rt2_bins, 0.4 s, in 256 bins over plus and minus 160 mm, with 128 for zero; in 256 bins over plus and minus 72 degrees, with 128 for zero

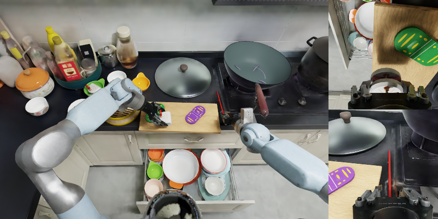R 568 -301 48, 76 7 -65, 10 -100 1, 29. L 523 6 68, 2 -64 -77, 100 4 -1, 66. Camera 2 18 891, 58 0 -82, 0 -100 0

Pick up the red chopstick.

0 129 123 127 129 127 125 186 128 128 128 128 128 128 194
